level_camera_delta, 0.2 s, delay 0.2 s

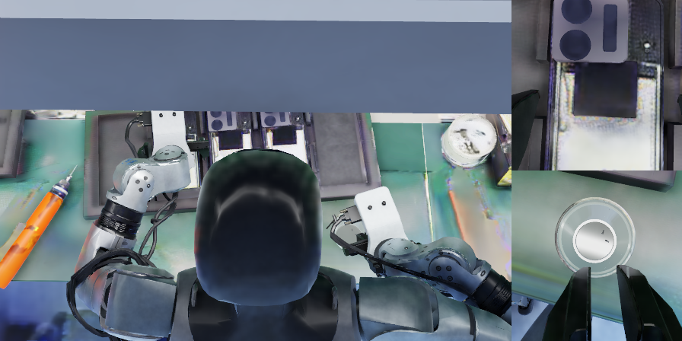R 169 943 235, -14 88 46, 96 1 28, 14. L -135 1000 409, -6 82 57, 100 1 9, 81. Camera 1044, 0 94 34, 100 0 0

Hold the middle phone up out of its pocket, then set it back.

R500500500500500500501 L499486500500501500501
